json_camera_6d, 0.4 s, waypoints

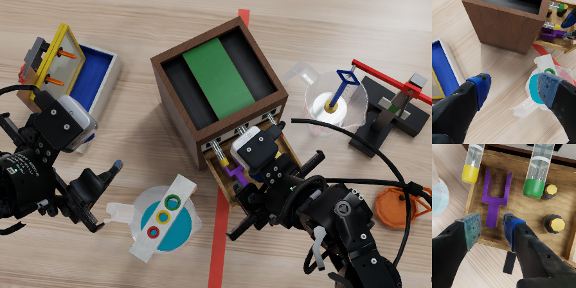R 41 51 748, -44 -15 88, 74 -62 27, 21. L -134 8 627, 52 -25 82, 67 71 -21, 46. Camera 818, 0 -29 -96
{"right": {"position": [0.041, 0.051, 0.748], "rotation": [-0.507, -0.772, -0.383, 0.738, -0.619, 0.269], "gripper": 0.021}, "left": {"position": [-0.134, 0.008, 0.627], "rotation": [0.524, -0.662, -0.536, 0.674, 0.707, -0.215], "gripper": 0.046}}

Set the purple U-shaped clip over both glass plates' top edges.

{"right": {"position": [0.041, 0.052, 0.756], "rotation": [-0.508, -0.773, -0.381, 0.738, -0.618, 0.270], "gripper": 0.021}, "left": {"position": [-0.134, 0.008, 0.627], "rotation": [0.523, -0.662, -0.537, 0.673, 0.707, -0.217], "gripper": 0.046}}
